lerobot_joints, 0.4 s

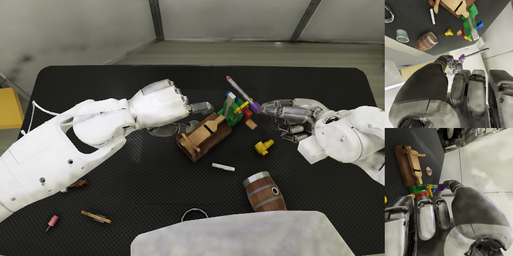R joints 100 -61 -19 107 1 -21 -31, 493 -111 216, 19 92 -33, -47 38 80, 16, tips -37 -85 196, -35 -107 196, -18 -77 99, 1 -78 93, 19 -85 82. L joints 73 -55 9 100 -120 -16 18, 458 37 243, 25 -60 -76, 52 -58 63, 22, tips -45 83 195, -43 111 195, -21 74 101, -1 77 95, 18 83 84. Camera 176 52 786, 42 0 -91, 1 -100 0
{"right_j1.pos": 100.1, "right_j2.pos": -61.4, "right_j3.pos": -18.7, "right_j4.pos": 107.3, "right_j5.pos": 0.8, "right_j6.pos": -20.6, "right_j7.pos": -30.7, "right_grip.pos": 17, "right_thumb_x.pos": -37.4, "right_thumb_y.pos": -84.9, "right_thumb_z.pos": 195.6, "right_index_x.pos": -35.3, "right_index_y.pos": -106.6, "right_index_z.pos": 195.9, "right_middle_x.pos": -18.5, "right_middle_y.pos": -76.9, "right_middle_z.pos": 99.2, "right_ring_x.pos": 1.3, "right_ring_y.pos": -78.3, "right_ring_z.pos": 93.2, "right_little_x.pos": 19.1, "right_little_y.pos": -84.8, "right_little_z.pos": 82.0, "left_j1.pos": 72.9, "left_j2.pos": -55.2, "left_j3.pos": 9.2, "left_j4.pos": 100.2, "left_j5.pos": -119.5, "left_j6.pos": -16.0, "left_j7.pos": 18.0, "left_grip.pos": 23, "left_thumb_x.pos": -44.8, "left_thumb_y.pos": 82.5, "left_thumb_z.pos": 194.8, "left_index_x.pos": -43.4, "left_index_y.pos": 110.8, "left_index_z.pos": 195.4, "left_middle_x.pos": -21.0, "left_middle_y.pos": 74.2, "left_middle_z.pos": 101.4, "left_ring_x.pos": -1.0, "left_ring_y.pos": 76.8, "left_ring_z.pos": 94.7, "left_little_x.pos": 17.6, "left_little_y.pos": 82.9, "left_little_z.pos": 83.6}

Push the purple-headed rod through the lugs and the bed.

{"right_j1.pos": 102.0, "right_j2.pos": -60.3, "right_j3.pos": -19.5, "right_j4.pos": 108.6, "right_j5.pos": 4.4, "right_j6.pos": -18.5, "right_j7.pos": -29.6, "right_grip.pos": 0, "right_thumb_x.pos": -37.4, "right_thumb_y.pos": -84.8, "right_thumb_z.pos": 195.6, "right_index_x.pos": -35.3, "right_index_y.pos": -106.7, "right_index_z.pos": 195.9, "right_middle_x.pos": -18.5, "right_middle_y.pos": -76.9, "right_middle_z.pos": 99.2, "right_ring_x.pos": 1.3, "right_ring_y.pos": -78.3, "right_ring_z.pos": 93.2, "right_little_x.pos": 19.1, "right_little_y.pos": -84.8, "right_little_z.pos": 82.0, "left_j1.pos": 72.9, "left_j2.pos": -55.2, "left_j3.pos": 9.2, "left_j4.pos": 100.2, "left_j5.pos": -119.5, "left_j6.pos": -16.0, "left_j7.pos": 18.0, "left_grip.pos": 26, "left_thumb_x.pos": -44.7, "left_thumb_y.pos": 82.7, "left_thumb_z.pos": 194.7, "left_index_x.pos": -43.3, "left_index_y.pos": 110.5, "left_index_z.pos": 195.2, "left_middle_x.pos": -21.0, "left_middle_y.pos": 74.2, "left_middle_z.pos": 101.4, "left_ring_x.pos": -1.0, "left_ring_y.pos": 76.8, "left_ring_z.pos": 94.7, "left_little_x.pos": 17.5, "left_little_y.pos": 83.1, "left_little_z.pos": 83.5}
